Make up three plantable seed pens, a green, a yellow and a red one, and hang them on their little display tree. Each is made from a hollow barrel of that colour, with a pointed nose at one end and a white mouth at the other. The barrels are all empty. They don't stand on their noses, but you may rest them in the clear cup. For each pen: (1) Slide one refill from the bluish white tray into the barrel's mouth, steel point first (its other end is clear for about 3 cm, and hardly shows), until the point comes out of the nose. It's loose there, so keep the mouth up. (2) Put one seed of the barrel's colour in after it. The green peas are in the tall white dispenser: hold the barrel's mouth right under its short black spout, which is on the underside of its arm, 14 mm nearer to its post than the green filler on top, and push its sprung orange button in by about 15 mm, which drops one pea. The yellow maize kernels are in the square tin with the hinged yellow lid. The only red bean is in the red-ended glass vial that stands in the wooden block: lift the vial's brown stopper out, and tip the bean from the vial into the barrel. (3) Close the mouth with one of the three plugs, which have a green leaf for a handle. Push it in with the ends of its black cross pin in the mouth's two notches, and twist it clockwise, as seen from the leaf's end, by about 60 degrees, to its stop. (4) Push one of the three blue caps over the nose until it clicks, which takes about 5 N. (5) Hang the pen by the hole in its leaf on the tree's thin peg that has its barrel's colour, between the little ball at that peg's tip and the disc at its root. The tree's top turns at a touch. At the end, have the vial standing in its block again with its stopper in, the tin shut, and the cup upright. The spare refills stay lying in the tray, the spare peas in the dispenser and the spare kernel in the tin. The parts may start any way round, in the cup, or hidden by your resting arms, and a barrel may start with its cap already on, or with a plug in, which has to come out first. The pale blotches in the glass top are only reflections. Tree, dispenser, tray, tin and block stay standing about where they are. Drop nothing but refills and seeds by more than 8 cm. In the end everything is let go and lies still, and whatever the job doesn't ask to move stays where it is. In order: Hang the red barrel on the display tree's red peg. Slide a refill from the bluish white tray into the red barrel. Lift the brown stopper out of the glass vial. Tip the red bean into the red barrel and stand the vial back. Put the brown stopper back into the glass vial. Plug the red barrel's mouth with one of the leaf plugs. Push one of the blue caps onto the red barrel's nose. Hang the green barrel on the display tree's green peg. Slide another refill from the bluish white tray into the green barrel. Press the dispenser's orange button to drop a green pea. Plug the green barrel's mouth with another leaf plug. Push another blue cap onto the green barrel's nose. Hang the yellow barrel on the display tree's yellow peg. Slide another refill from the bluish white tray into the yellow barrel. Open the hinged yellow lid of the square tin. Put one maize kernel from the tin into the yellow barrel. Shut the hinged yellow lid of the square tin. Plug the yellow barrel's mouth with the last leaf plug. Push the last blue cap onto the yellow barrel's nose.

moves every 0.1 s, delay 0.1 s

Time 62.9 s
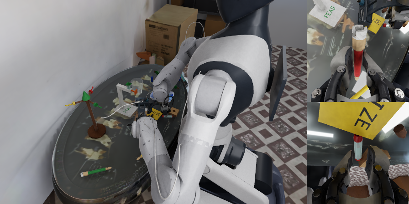C544 R519739466518597513503486599023e553644513 L486703429497559581600499505016e514643307

R501507500
R501507500
R501507500e497498498
R501504497498500500500e499498500
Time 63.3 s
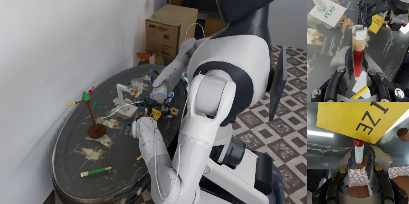C544 R519742466518597513503486599023e553646512 L486703429497559581600499505016e514643307

R500501495496500500500
R499500494494501499500
R500500494495501499500
R500501495496501499500
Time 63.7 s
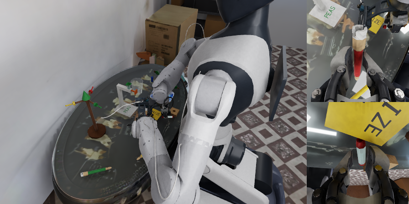C544 R519742464519598508503492600023e553646512 L486703429497559581600499505016e514643307

R501501494496500499500
R500501494497501499500
R499500494498501499500
R499500493498500499500
